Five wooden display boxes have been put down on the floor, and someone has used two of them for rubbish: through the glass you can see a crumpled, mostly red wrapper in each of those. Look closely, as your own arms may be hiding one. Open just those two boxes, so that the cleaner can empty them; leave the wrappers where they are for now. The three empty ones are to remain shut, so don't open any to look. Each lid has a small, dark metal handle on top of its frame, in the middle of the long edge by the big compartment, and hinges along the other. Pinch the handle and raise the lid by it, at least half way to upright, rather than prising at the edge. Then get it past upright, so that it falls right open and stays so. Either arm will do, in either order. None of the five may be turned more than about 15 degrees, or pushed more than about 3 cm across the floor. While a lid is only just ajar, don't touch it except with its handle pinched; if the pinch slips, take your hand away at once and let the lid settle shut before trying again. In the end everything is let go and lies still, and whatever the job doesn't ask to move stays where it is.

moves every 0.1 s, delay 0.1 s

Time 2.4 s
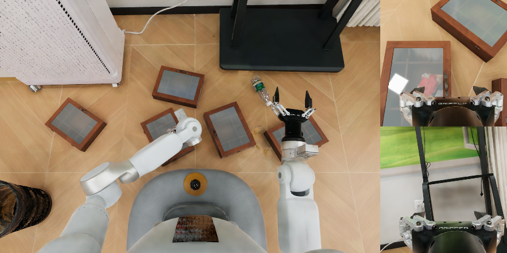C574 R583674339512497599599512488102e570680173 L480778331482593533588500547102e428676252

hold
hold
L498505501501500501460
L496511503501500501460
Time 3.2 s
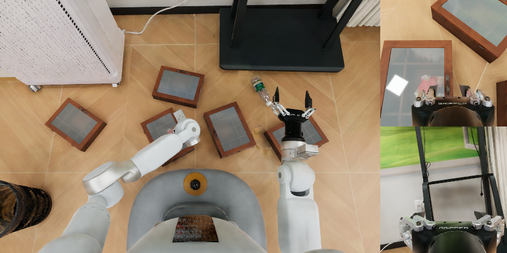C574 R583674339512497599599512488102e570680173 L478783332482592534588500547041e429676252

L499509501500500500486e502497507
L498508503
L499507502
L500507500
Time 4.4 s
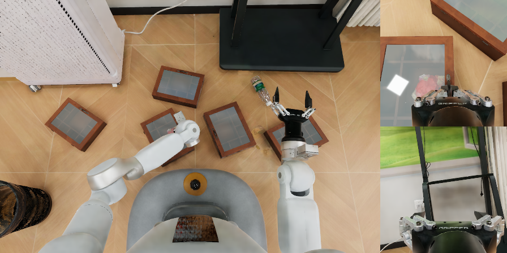C574 R583674339512497599599512488102e570680173 L478790333482593533588501547007e431675255

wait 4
L499493500501500499494
L499487499502500498494
L496473497504500494494
L493463496505500491494
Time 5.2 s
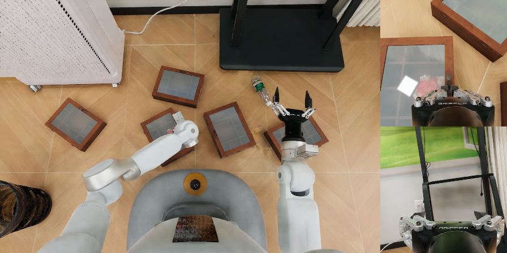C574 R583674339512497599599512488102e570680173 L477786333484592535588497547007e426674253

L487456493506500488494
L486454491508500485494
L483457489510500483494
L481461488510500483493
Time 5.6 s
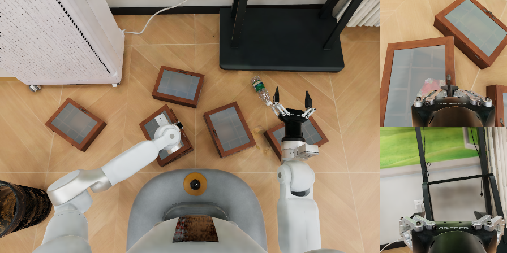C574 R583674339512497599599512488102e570680173 L471770330501590544586477545008e404670243

L479466487509500483493
L479470486509500483493
L478475486510500483493
L478479486510500483493
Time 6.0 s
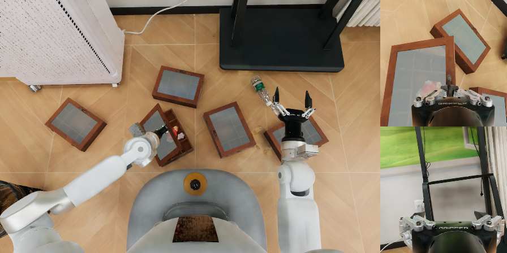C574 R583674339512497599599512488102e570680173 L463757325525578557575447539008e382659226

L475483486509500483493
L474484487509499483493
L473488487509499484493
L472491486509499484493
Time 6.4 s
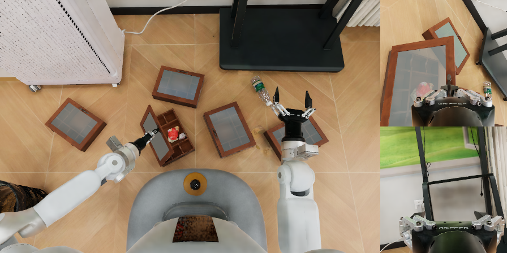C574 R583674339512497599599512488102e570680173 L454750320543561566559425531008e372650214

L471493486509500484493
L470495486509499484493
L469498486509499484493
L468501486509499484493
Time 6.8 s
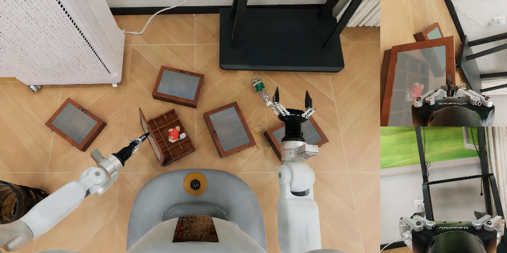C574 R583674339512497599599512488102e570680173 L446747315555542572541411521008e370647208

L468504487508499484493
L469505487508499484493
L470507488509499484493
L470509488509499485493
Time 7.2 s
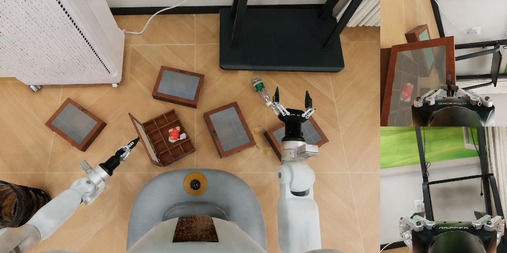C574 R583674339512497599599512488102e570680173 L435746309563518576517402508008e375654207

L473510491505498491514
L475510494502498496508
L478507494499499503506
L482511493495500510500
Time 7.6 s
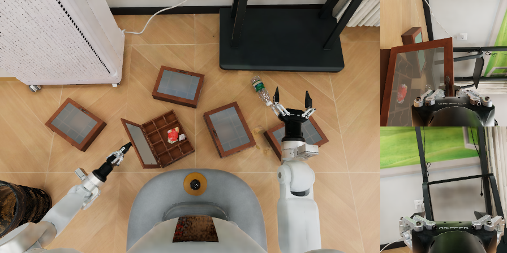C574 R583674339512497599599512488102e570680173 L425750305563507577507400503016e381660208

L484507491492500514500
L487504491491500516500
L492492491491501516500
L494482492491501516500
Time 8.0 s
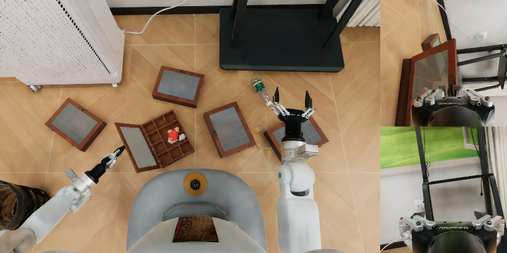C574 R583674339512497599599512488102e570680173 L418754302559528576528405514016e372649205

L497467494492501515540
L500459494492501514540
L504459495493501511540
L507463496495501507526
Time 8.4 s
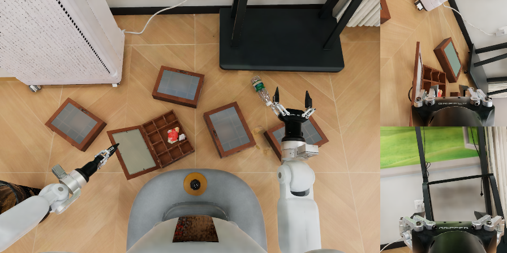C574 R583674339512497599599512488102e570680173 L413740300548552570550418526056e360623205

L507479497498501503515
L504493498500501501506
L502501498
L500501498
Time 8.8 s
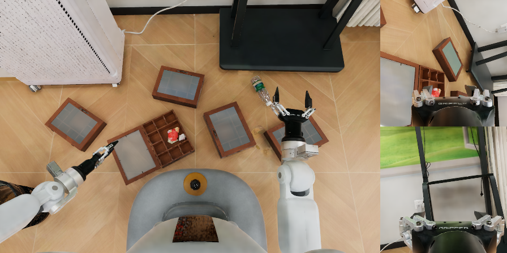C574 R583674339512497599599512488102e570680173 L414735300548554569553419527070e358613207

L500501498
L500501498
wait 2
R501504502500500501500e501501502
R503515508498502504500e502503508
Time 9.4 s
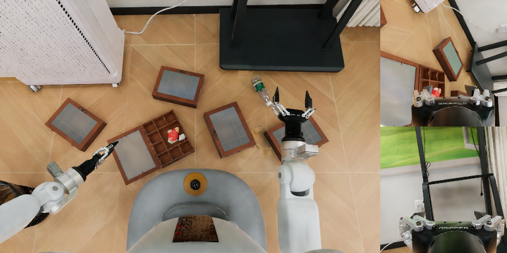C574 R583675339512497599599512488102e570680174 L415735299548554569553420527071e358613207

R505531517495504509500e505507518
R505546526493505513500e507510527
R505562531491506514500e509511535
R505576534487507515500e511511542
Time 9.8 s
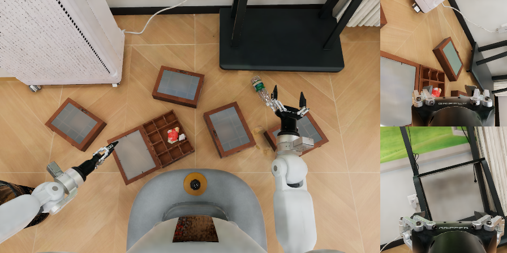C574 R586693347520509598594527479102e572683183 L414735299548554569553420527071e358613207

R506587534484509515500e513510548
R507593530481510514500e514507552
R510598524479511512500e514504555
R516597515477513509500e514500557
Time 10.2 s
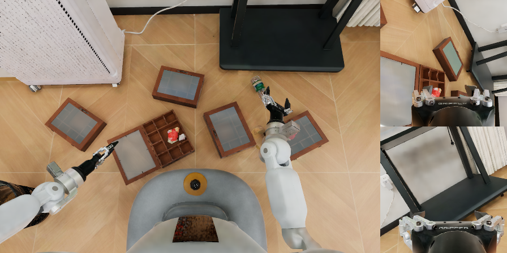C574 R589726357528535590583539459102e577686199 L414735299548554569553420527071e358613207

R524592506475514506500e514496557
R532582497475515504500e514493556
R541569488476515501500e514489552
R547554481478515499500e513487547
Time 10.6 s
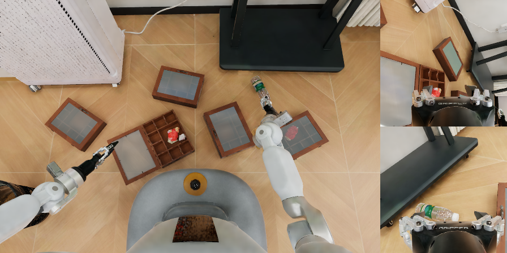C574 R601766355541569560565524428102e583684223 L414735299548554569553420527071e358613207

R550540477480516498500e512485542
R548527476482515497500e510485537
R542516479486512497500e508487530
R533508483490509498500e507490521
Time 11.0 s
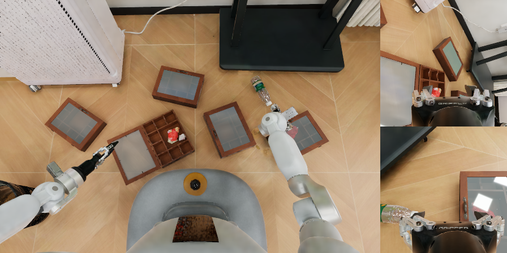C574 R617778345551579534550505413102e586680236 L414735299548554569553420527071e358613207

R521503489494506498500e504493512
R509500496498502499500e502497506
R502500500
hold
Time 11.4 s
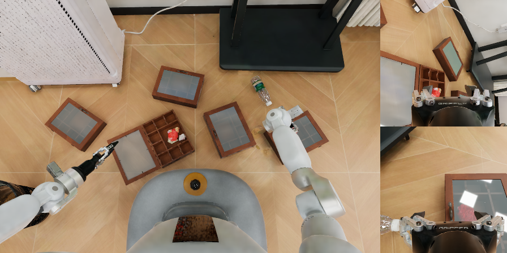C574 R624780341554580524544498410102e588677241 L414735299548554569553420527071e358613207

hold
hold
R502504500499500500460
R505508500499500500460
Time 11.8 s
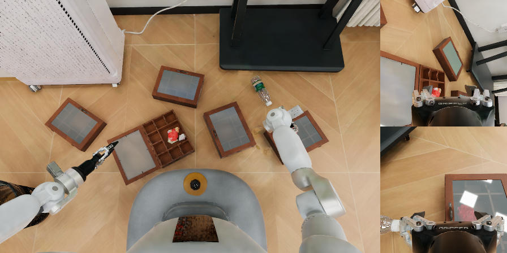C574 R624780340554580524544497410092e588677241 L414735299548554569553420527071e358613207

R505511500500500500460
R503512500500499500460
R502509500500499500460
R502506501500500500471
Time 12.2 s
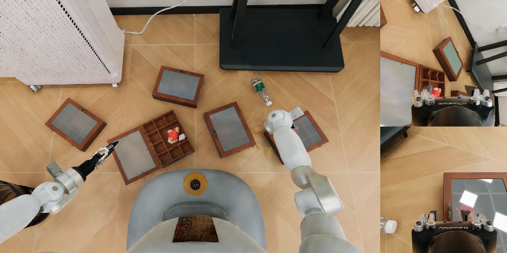C574 R626784340554581525544498410040e587677243 L414735299548554569553420527071e358613207

R501506501500500500486
R500506501
R500507501
R499507501
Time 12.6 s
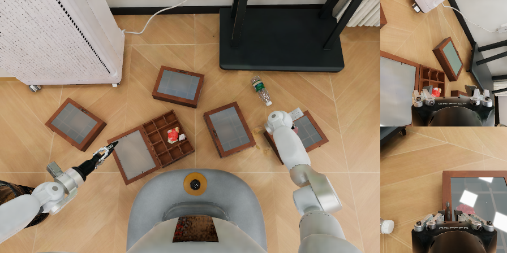C574 R627787340554581524545497411019e586677244 L414735299548554569553420527071e358613207

R499505501500500499491
R499503501500500499491
R498501502500500500483
R499500502500500500488
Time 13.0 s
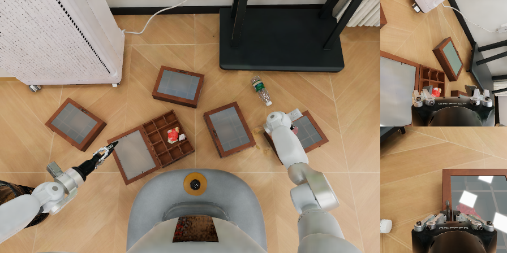C574 R627789340554580524545497410007e584676246 L414735299548554569553420527071e358613207

R500500500500500500494
R500499500500500500494
R499499501500500500493
R499500501
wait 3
R500493500
R501487499
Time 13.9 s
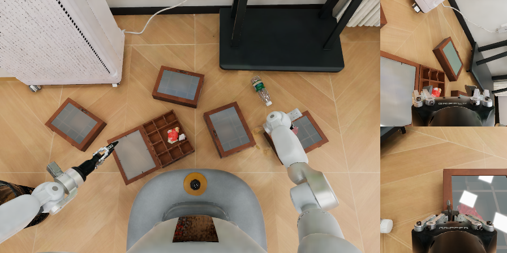C574 R626788340554581524544497410007e585676245 L414735299548554569553420527071e358613207

R503473496503500501493
R506463493505500502493
R509457488508499504493
R511455484510499505493
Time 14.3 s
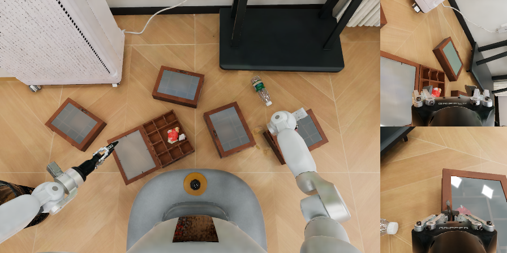C574 R627778338552581528544502410008e593676235 L414735299548554569553420527071e358613207

R514456478514500506493
R515458476516500507492
R516465474517500507492
R516469474517500508492
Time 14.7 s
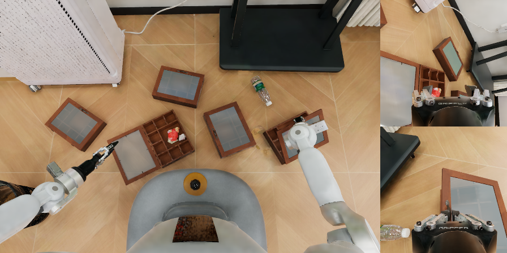C574 R631761330543578546543528414008e607671209 L414735299548554569553420527071e358613207

R516475473517500508492
R516478473517500507492
R516482473517500508492
R517484473517500508492
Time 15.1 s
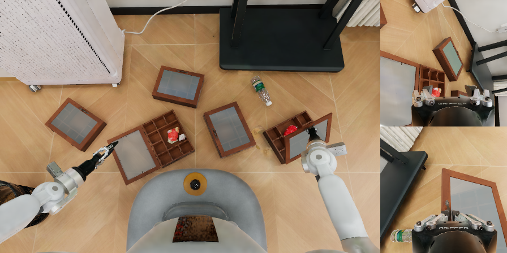C574 R635753322534570563539551423008e611665190 L414735299548554569553420527071e358613207

R518487472516501508492
R517489471516501508492
R518491471517501508492
R519494470517502508492
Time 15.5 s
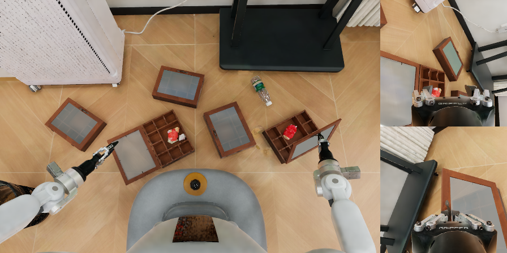C574 R640747312525554581530575441008e608660174 L414735299548554569553420527071e358613207

R520497469516502508492
R520498470516501509492
R520500470516501509492
R520503470517502508492
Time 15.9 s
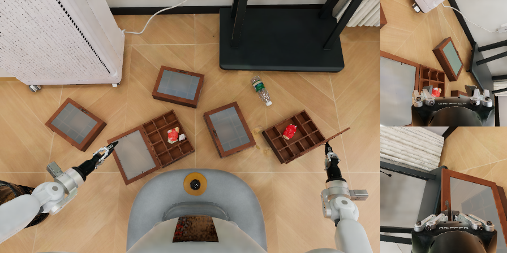C574 R645746301518535592519590461008e603662169 L414735299548554569553420527071e358613207

R519505472516502508492
R519506475516502508492
R517506479510502505514
R515509481504502502508
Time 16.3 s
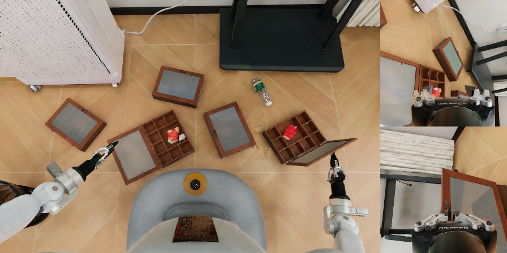C574 R651748291517518597509598480009e600666172 L414735299548554569553420527071e358613207

R513506483498501498505
R511510482492500496500
R509507483488499494500
R508505485486500492500
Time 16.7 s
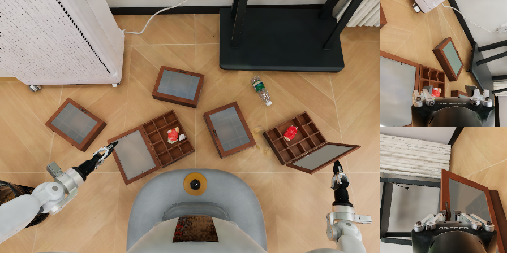C574 R655751285519523595512596474015e601664171 L414735299548554569553420527071e358613207

R506493487486500492500
R505483488486499492500
R505467491486499492540
R503458493487499493540
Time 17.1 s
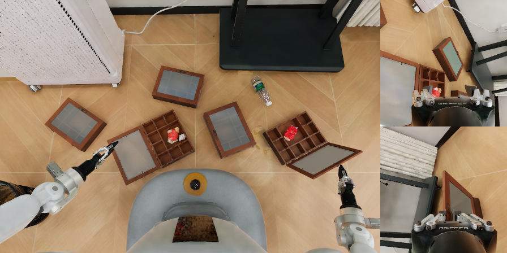C574 R658750279523542588522586454020e604653161 L414735299548554569553420527071e358613207

R499456497491498495540
R498462498494498496526
R499478499497499498514
R499491500499500499506
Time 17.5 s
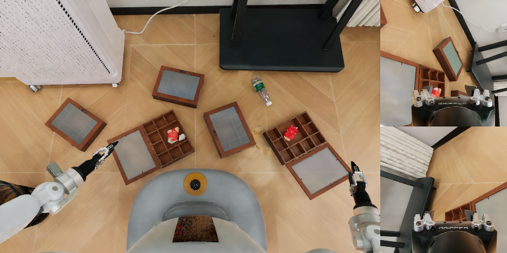C574 R659734277525551582528578444069e608639153 L414735299548554569553420527071e358613207

hold
hold
hold
hold
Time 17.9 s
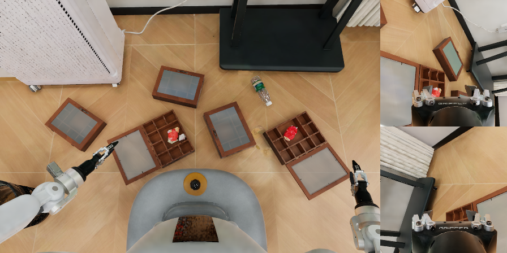C574 R658734277525551582528577443070e608638152 L414735299548554569553420527071e358613207

hold
hold
hold
hold
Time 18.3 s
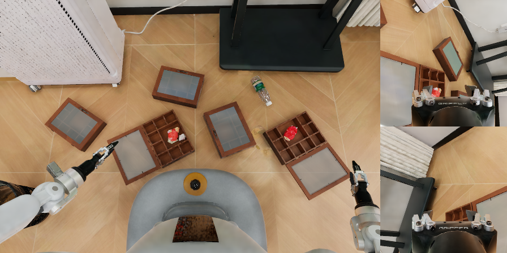C574 R658734277525551582528577443070e608637152 L414735299548554569553420527071e358613207

hold
hold
hold
hold
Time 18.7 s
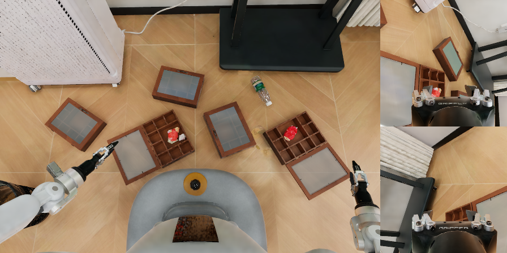C574 R659734277525551582528577443070e608637152 L414735299548554569553420527071e358613207

hold
hold
hold
hold
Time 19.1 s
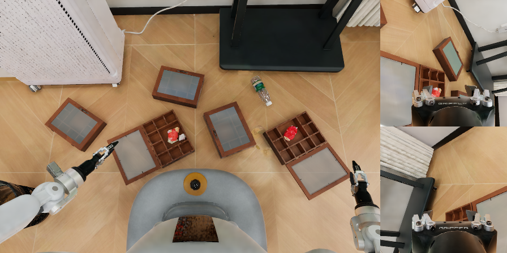C574 R659734277525551582528577443070e608637152 L414735299548554569553420527071e358613207

done
